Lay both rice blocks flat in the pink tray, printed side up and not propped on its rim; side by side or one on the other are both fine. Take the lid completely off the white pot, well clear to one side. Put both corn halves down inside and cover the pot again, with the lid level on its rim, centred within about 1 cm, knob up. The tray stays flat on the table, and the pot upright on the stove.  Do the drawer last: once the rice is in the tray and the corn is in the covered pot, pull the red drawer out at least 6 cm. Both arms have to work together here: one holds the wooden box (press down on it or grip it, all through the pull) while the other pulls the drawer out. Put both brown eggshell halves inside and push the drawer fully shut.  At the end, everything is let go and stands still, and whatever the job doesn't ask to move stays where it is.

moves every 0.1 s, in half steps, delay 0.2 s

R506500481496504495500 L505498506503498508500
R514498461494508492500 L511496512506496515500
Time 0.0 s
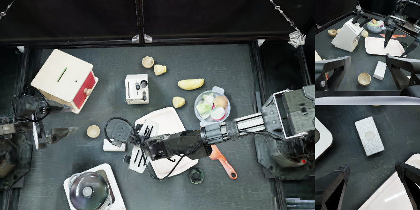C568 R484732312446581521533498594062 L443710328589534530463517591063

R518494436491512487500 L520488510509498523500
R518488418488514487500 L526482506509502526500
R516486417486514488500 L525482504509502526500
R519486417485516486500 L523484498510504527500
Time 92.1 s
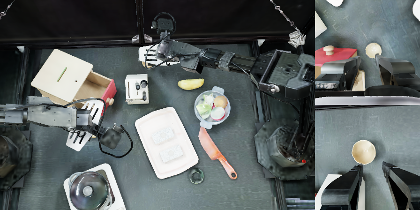C568 R503734388477588541597522507025 L454727327508597522542477588026

R496494508 L505498496
R495494506 L506496495
R496494508 L505496496
R495494506 L506496495
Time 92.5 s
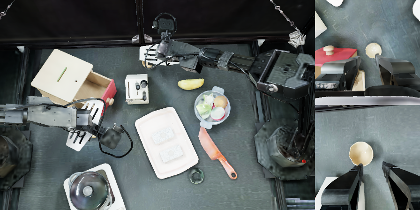C568 R503735388478589541597522504025 L454727327508597522542477588026

R495494506 L506496495
R495494506 L506496495
R495494506 L505496496
R496494508 L505498496
R495494506 L506498498
R495494506 L506498498
R494494505 L506498498
R495496504 L505496496
R495496504 L503498498
R495496504 L503498498
R495496504 L503498498
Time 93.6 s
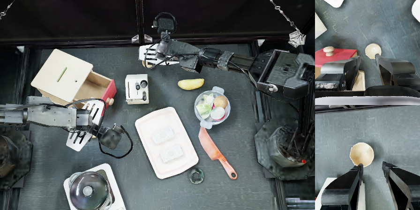C568 R503735389478589541597522505025 L454727327509597521543477587026

R495496504 L504496499
R497498502 L503496498
R497498502
R497496502 L502498499
R497496502 L503498498
R497496502 L503498498
R497496502 L503498498
R497496502 L491510491
L479524485
L469540481
L469546478
L477538482
L489534491
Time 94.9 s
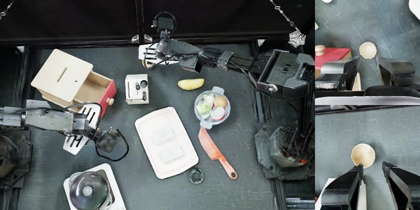C568 R502734389478588541597522505025 L450732325508597521543477588026

L498534497
L500536497
L500528500
L500522500
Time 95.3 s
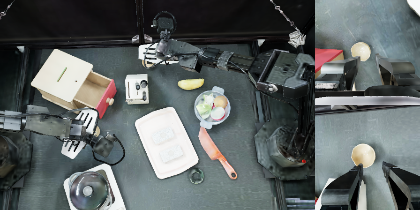C568 R502734389478588541597522505025 L449738323510597521543477587026

L500522500
L498522501
L498520501
L498520501
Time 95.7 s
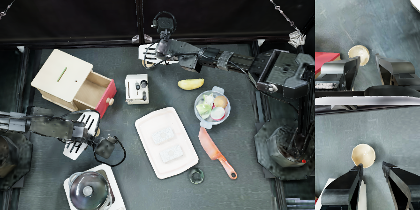C568 R502734389478588542597522505025 L449742323510597521544477587026

L498518501
L498512501
L497506502
L497504500
